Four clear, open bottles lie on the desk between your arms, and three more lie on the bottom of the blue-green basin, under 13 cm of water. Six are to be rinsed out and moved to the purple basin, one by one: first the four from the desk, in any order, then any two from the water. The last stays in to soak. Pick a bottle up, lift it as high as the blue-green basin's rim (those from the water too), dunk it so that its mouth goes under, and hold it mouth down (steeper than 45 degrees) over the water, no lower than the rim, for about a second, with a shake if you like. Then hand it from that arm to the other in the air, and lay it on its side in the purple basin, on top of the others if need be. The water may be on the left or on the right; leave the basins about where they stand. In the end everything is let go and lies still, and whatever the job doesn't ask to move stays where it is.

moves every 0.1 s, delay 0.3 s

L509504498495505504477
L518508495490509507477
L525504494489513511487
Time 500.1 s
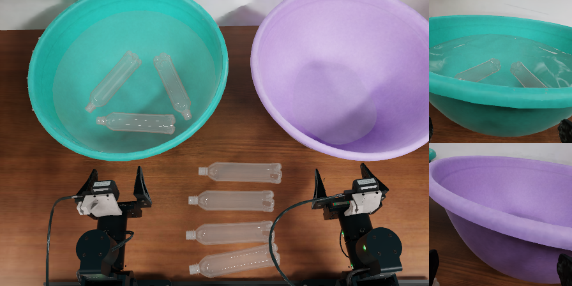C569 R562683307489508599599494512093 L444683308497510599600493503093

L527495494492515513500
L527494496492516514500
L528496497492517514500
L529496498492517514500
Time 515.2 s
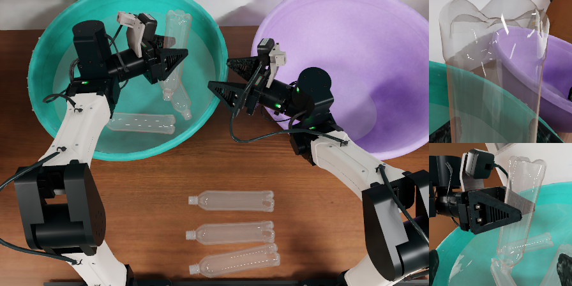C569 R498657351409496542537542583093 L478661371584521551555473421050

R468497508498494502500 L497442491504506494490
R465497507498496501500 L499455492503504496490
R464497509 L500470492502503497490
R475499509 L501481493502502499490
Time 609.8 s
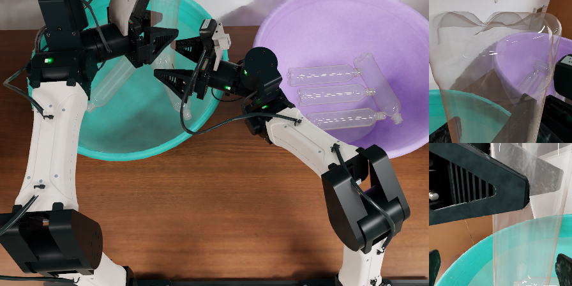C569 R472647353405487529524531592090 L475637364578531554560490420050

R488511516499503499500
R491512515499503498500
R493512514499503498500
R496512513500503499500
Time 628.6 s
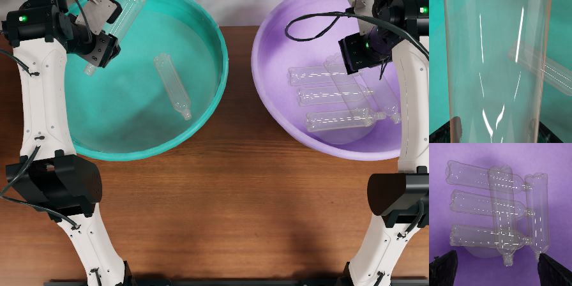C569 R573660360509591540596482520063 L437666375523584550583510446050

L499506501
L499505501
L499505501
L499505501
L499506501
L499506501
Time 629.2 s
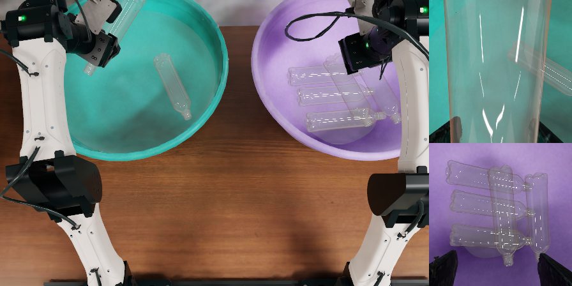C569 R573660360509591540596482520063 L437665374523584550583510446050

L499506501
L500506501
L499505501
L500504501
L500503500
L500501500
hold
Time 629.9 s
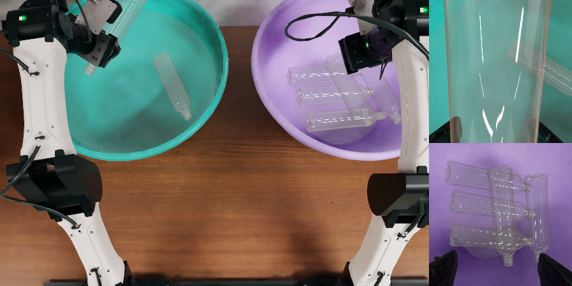C569 R573660360509591540596482520063 L437666375523584549583509445050

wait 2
R489498500504497506528 L511505499503502496490
R477495500507494512528 L522510498506505492490
R468489496509492517516 L535510490507508488490
R463478493512491520500 L543497486510509485490
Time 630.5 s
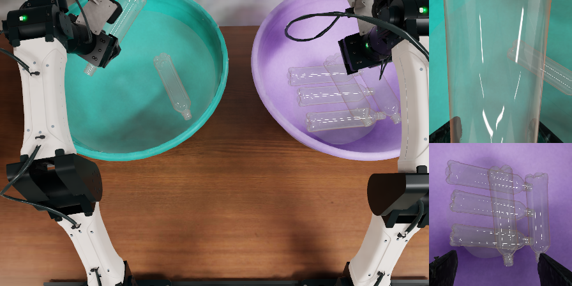C569 R573661362508591541596482520075 L437668376523583551583511446050

R460474492513490521500 L547489485513510483490
R458477491512489521500 L547491484512510482490
R457480492511488522500 L547496483511511481490
R457482492510488522500 L547499482510511481490
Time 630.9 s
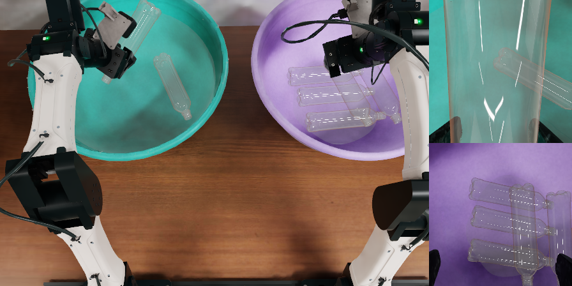C569 R564661363490586550596496527090 L447677376535576556579508440050

R458482491510488522500 L547499481510510481490
R458481490510488522500 L547497481510510481490
R458480489509488523500 L545497481509510481490
R459480489508487523500 L543499481508511481490
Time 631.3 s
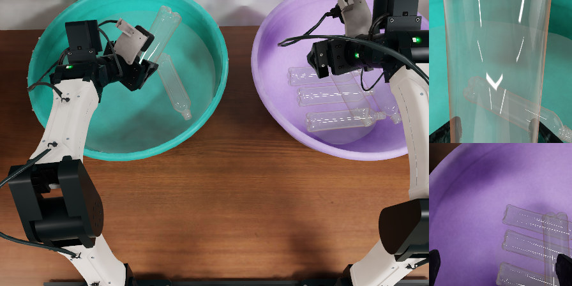C569 R555659363470576558593509536090 L459682375549563561574506434050

R459480488508487523500 L536506481505509484490
R459480487508487522500 L530513483503509486490
R459480486508487522500 L520510486499506490490
R459479485507487522500 L511508490496504493490
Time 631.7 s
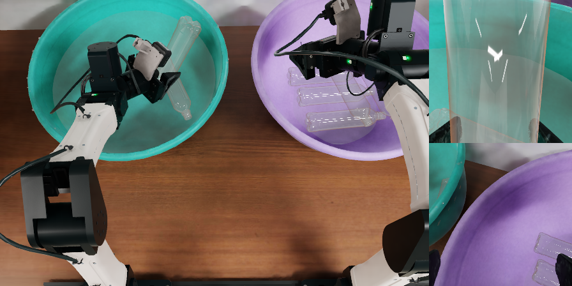C569 R544656364450560562585523547090 L472686372563545563569506428050

R460481484507487521500 L506504493496502496490
R461482484506488521500 L504501495498502497490
R463484483505489520500 L503488494499503496490
R466485484504489519500 L503475492500504495490
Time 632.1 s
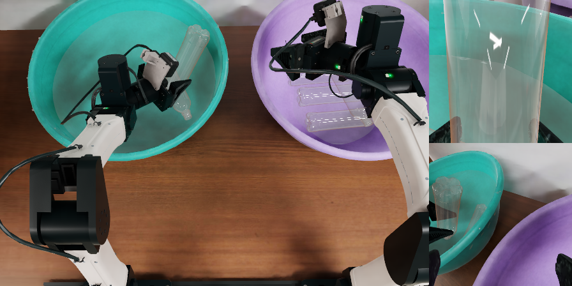C569 R533652364432539562573531561090 L477688370569538562566503425050

R468486484503490518500 L501463492501504494490
R469487486503491517500 L499448494504504494490
R470492488501491516500 L499435497508504494490
R470497492500491516500 L496429498510504494490
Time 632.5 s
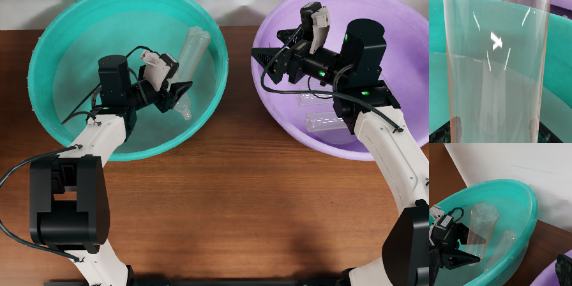C569 R521648363420515558559535573090 L478689368571538559564498423050

R470504496498490515500 L494432497509504494490
R469508498497490515500 L493435496508504494490
R466506500497489515500 L494436495508503494490
R464503501497488515500 L494435494508503494490
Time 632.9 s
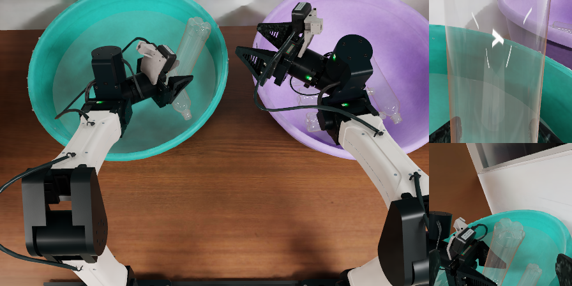C569 R511640359413490549544532584090 L479676366576533556560496420050

R462501507495491511500 L494434493508504494490
R462492511496494509500 L494434493508504494490
R464482514499497506500 L494448493507503496490
R467479517500501505500 L495462493506501497490
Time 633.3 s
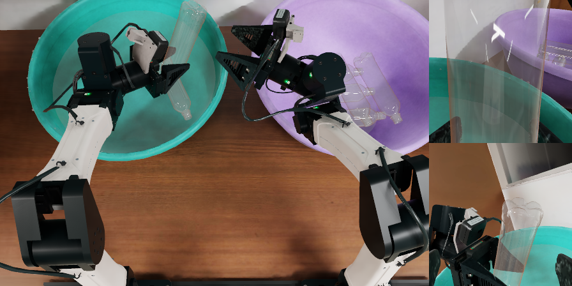C569 R501642358411477538530534589090 L478665366579528554558496418050

R471484518499503503500 L496472494505500498490
R475488518499503502500 L495476496504500499490
R480490516500503502500 L495476496504500499490
R488492514501504501500 L495476496505500499490
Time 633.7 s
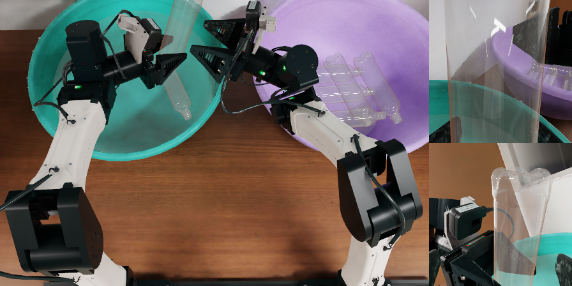C569 R489639360409473533522537590090 L478656366581524553555496417050

R489494512500504501500 L496478496505500500490
R489494511501504501500 L498484497503500500490
R488494511501503501500 L499492499
R488495511
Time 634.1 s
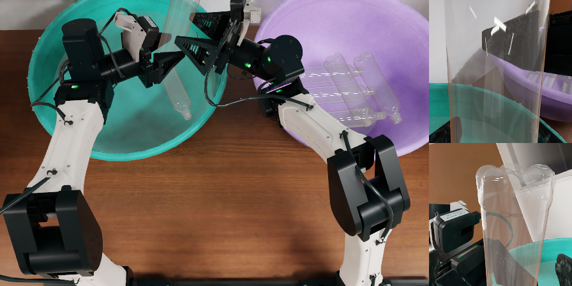C569 R483637363410473533522538590090 L477653365581523553555497417050

R489495510501503500500 L499503501
R489495510501503500500 L500503501
R489494509501503501500 L500503501
R492495509501503501500 L500503501
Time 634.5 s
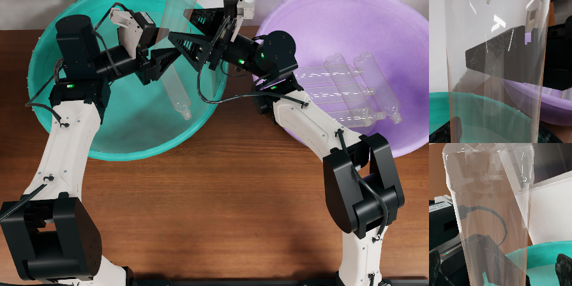C569 R479636365410473534522539590090 L477649364582521554555499417050

R495497508501503500500 L500503501
R497498508 L500502501
R497498507 L500502501
R497498507 L500502501
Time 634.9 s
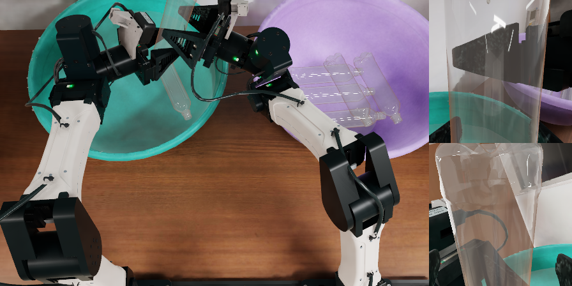C569 R477635365410473534522538590090 L477649364582521554555499417050

R497498507 L500502501
R497499505 L500502501
R498499503 L500502501
L500502501
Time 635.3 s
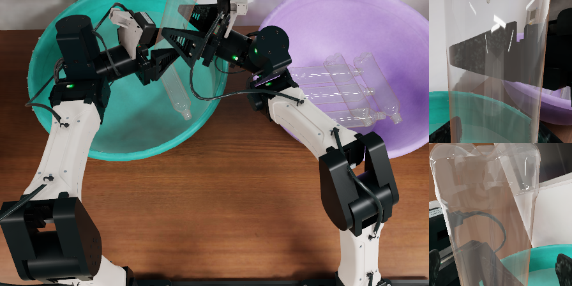C569 R477635366410473534523538590090 L477649364582521554555499417050

L500502501
hold
hold
hold
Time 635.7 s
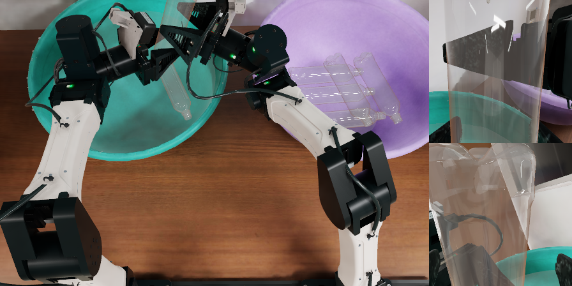C569 R477634367411472536524537590090 L477649364582521554555499417050

L500502501
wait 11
R500500499500500500460
R500500499500500500460
R500500499500500500460
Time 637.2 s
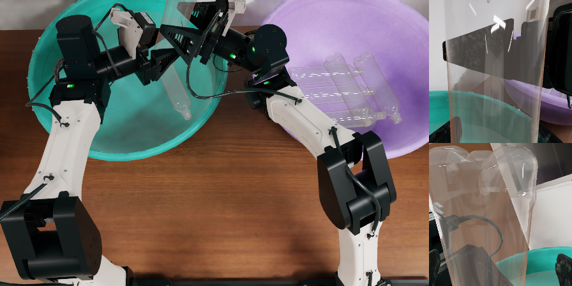C569 R477634367411472536524537590090 L477650364582522554555499417050

R501500500500500501460
R503500502500501501460 L501498498
R502500502500501500460 L501498498
R502500502500501500460 L501498498
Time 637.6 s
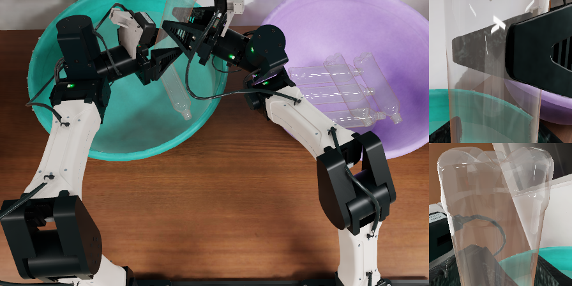C569 R476634367410473535524537590050 L476650365581522555556498417050

R502500501 L501498498
L501498498
L501498498
L501498498
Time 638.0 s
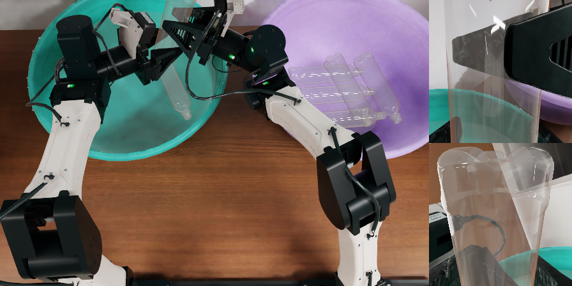C569 R476634367411472535524537590049 L477650365581522554556498417050

L501498498
L501498498
L501498498
L501498498
L501498498
L501499499
L501498499
L500498499
L501498499
L501498499
L501499499
L501499499
L500499499
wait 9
L501499499501500500529
L501499499501500500529
L501499499500500500525
R499496498 L498502503499497501506
R499496498 L496503504500496501500
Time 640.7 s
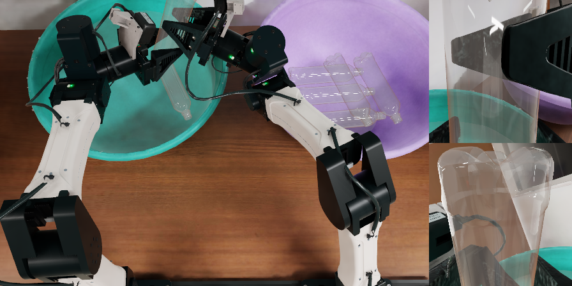C569 R476635367411473536524538589049 L477650364582521553555499416062

R499496498 L496503505500496501500
R499496498 L497503504499496501500
R512498503500500497490 L488502498498496501500
R526499508499501494490 L479500490498497501500
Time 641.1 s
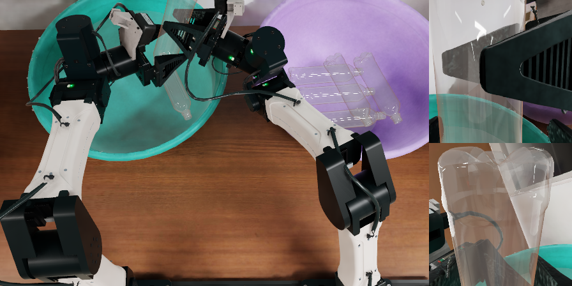C569 R476636367411473537525538589049 L478649364583520551553499415077

R537496507498504488490 L472497485
R544487502499506485490 L470497482
R542477493502504484490 L474498480
R538474489504503484490 L476498478501504500500
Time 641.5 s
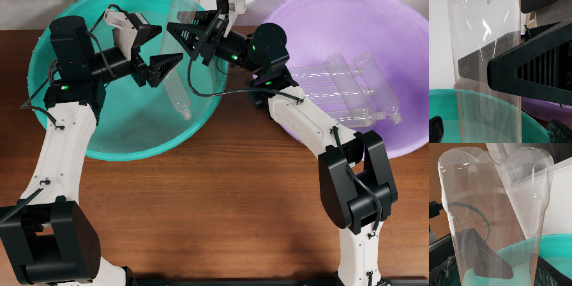C569 R479640370410481539528543585049 L473648362581522555556498417077

R535480491504502484490 L476497478502504500500
R534479494505502484490 L476495479503504499500
R535477495506502484490 L485495485504504499500
R535475495507502485490 L495496491504505499500
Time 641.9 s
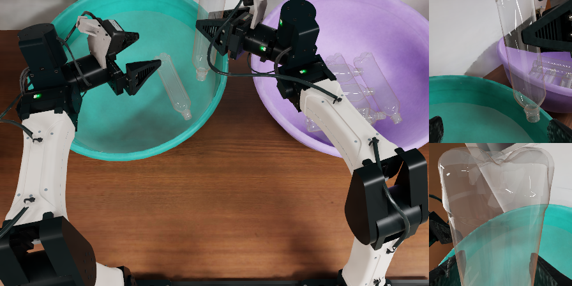C569 R493642371412505547543548576049 L463647357579523556558496419077

R537476496507502484490 L501498494503505499500
R538480497505503483490 L501500496501503499500
R540485499506505481490 L500500497
R541490502506506480490 L500500498
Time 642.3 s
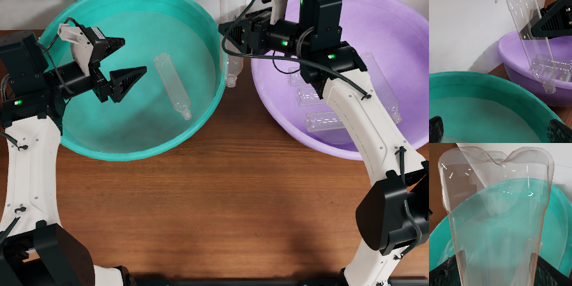C569 R505644370416527548555546570049 L458645353580522556558499418077

R541498504505506478490 L500500498
R542503506504506478490
R541511509504505478490
R541521511501505478490
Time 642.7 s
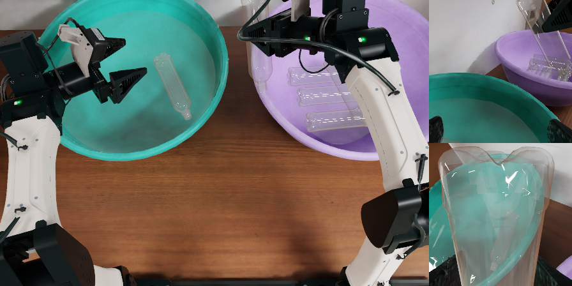C569 R517644367426546549567538564049 L458645353581522555556499417077

R541527512500505478490
R541527512500505479490
R542526510499505480490 L499502501
R542525509498505481490
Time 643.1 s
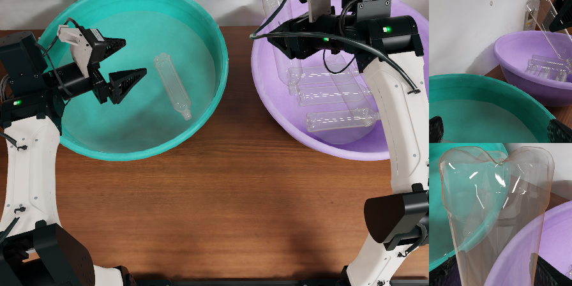C569 R530647366441561552577523559049 L459645352581521554556499417077

R540528509497505480490
R539530509496505479490
R535532508494505478490
R533533507493506477490
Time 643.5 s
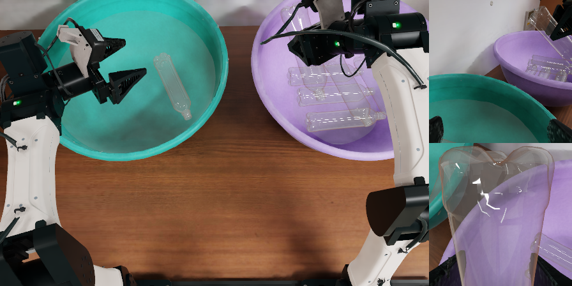C569 R542655367458574552584510554049 L458645352581521554556499417077

R527533507492506476490
R522532506492505476490
R516531506492505475490
R510530505492504475490
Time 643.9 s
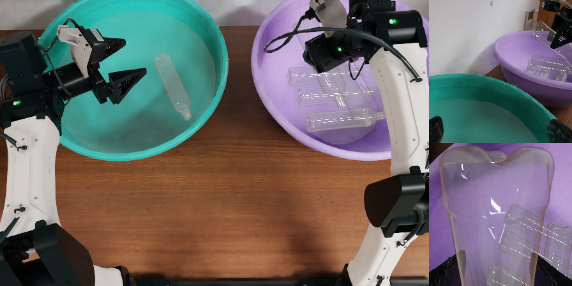C569 R552664367478585547587496549049 L458645352581521554556499417077

R507530505493503474490
R507531505494504474490
R508533505495504473490
R507534505496504473490
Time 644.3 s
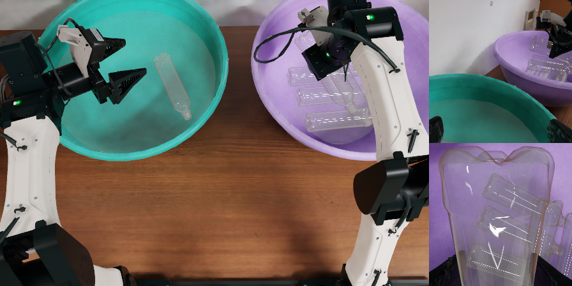C569 R556674367501592538586480547049 L458645352581521554556499417077

R509539506496504474490
R511546506497504476490
R514547506497503482490
R514543504497503487490
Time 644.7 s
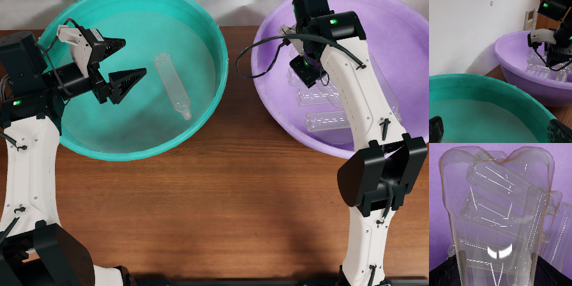C569 R556683367525591533578461549049 L458645352581521554556499417077

R512534504498502491490
R508524503499501494490
R508523502498501495490
R507523502498501496490
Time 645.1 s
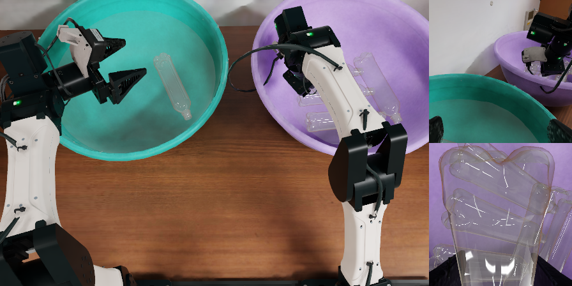C569 R559695369539587531572450548049 L458645352581521554556499417077

R507524502498500497490
R506525501497500497490
R506523500496500497490
R507522501497500497490
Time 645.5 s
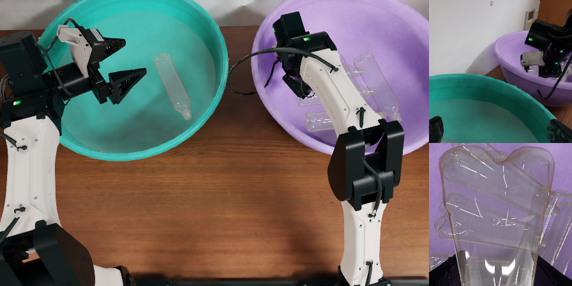C569 R560698370542585532571448547049 L458645352581521554556499417077

R507522502497500498490
R508522501497500498490
R508519500497501498490
R507517499497501498490
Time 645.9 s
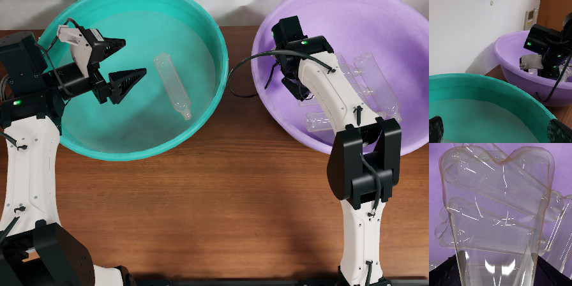C569 R560702371542585532571447547049 L458645352581521554556499417077

R506515499497501498490
R506515499497501498490
R506515499497501498490
R506514499497501498490
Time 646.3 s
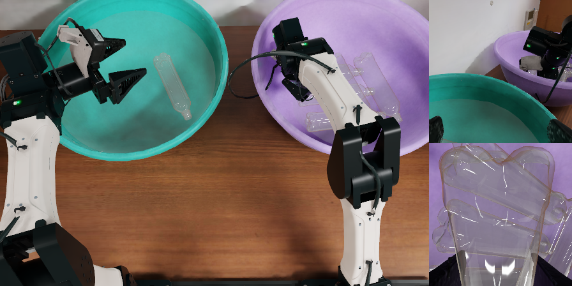C569 R560703371542585532570447548049 L458645352581521554556499417077

R505512499
R504506500
R502503500
R501502500
R501502500
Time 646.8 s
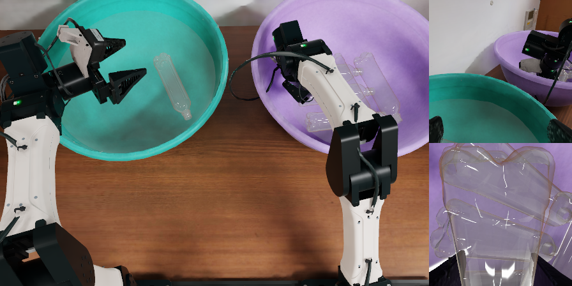C569 R561706371543585529570448548049 L458645352581521554556499417077

hold
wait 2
R500501500500500500515
R500501500500500500515
R500501500500500500513
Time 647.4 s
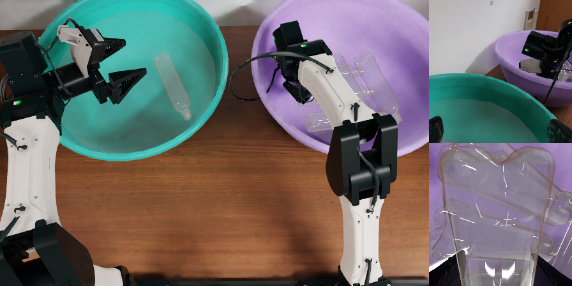C569 R562707371544585529570447548049 L458645352581521554556499417077

hold
hold
hold
hold
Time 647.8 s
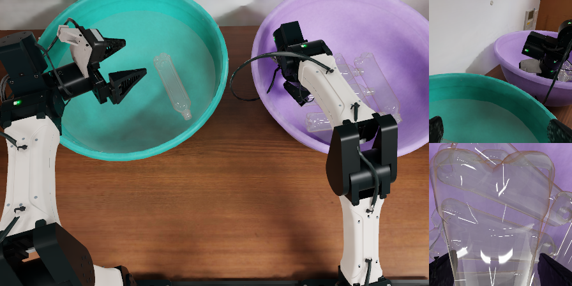C569 R562707371544585529570447548063 L458645352581521554556499417077

R493477495
R486455490
R488434488503499501500
R490420492510500502500
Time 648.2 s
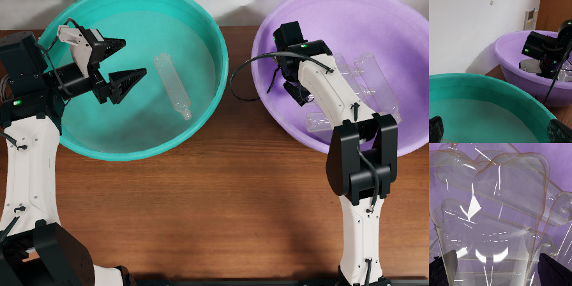C569 R562707370544585528570447549063 L458645352581521554556499417077

R496412486511499502500
R497424492513500503500
R499420491514500503500
R502420483511499502500
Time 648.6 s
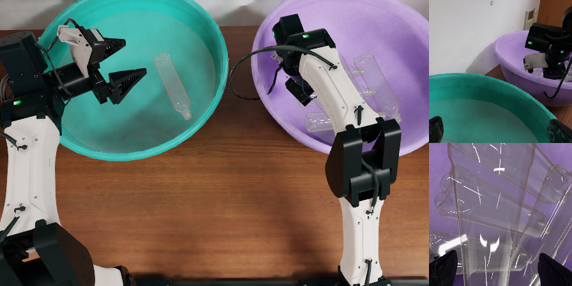C569 R562696364546586522568450553063 L458645352581521554556499417077

R504414478511498502500
R502428486512498502500
R500447493512499502500
R499468495508499501500
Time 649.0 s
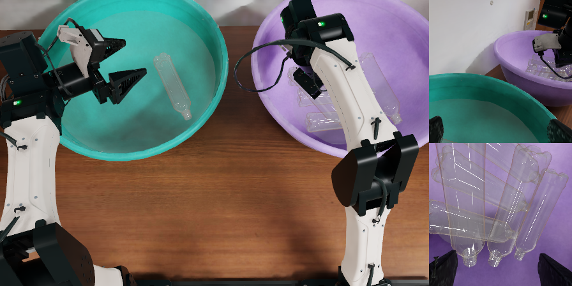C569 R563679360545586525569449552063 L458645352581521554556499417077

R499478495505499500500
R499478495505499500500
R499478495505499501500
R499479495505500501500
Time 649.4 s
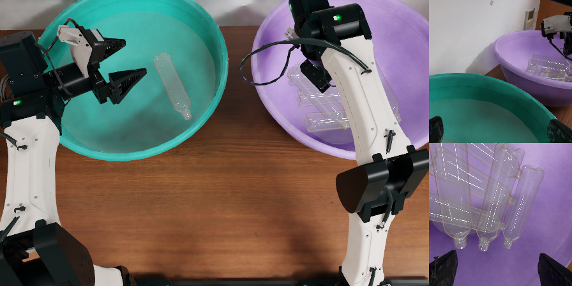C569 R563668358544584530569446549063 L458645352581521554556499417077

R498481497505500501500
R498488498503500501500
R498497499
R499502500
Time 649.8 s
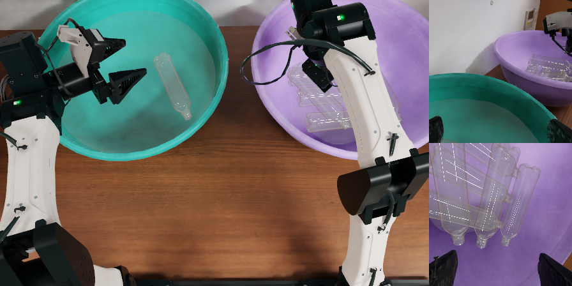C569 R564665358544584532569445548063 L458645352581521554556499417077

R499503500
R499503501
R499503501
R499503501
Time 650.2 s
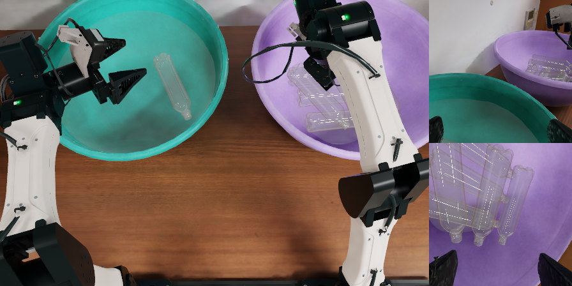C569 R564662357544583534569445547063 L458645352581521554556499417077

R499504501
R499504501
R499504501
R499504501
R499504501
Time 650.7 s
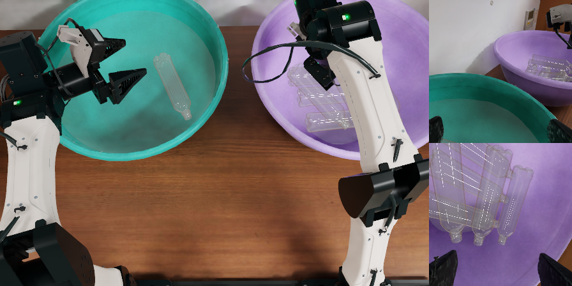C569 R563662357544583535569444547063 L458645352581521554556499417077

R499504501
R499504501
R499504501
R499504501
R500503501
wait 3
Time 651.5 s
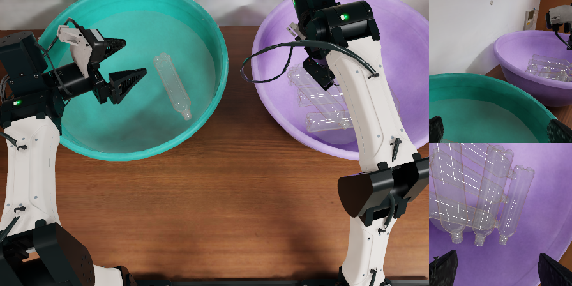C569 R563663357544583534569445547063 L458645352581521554556499417077

hold
hold
hold
hold
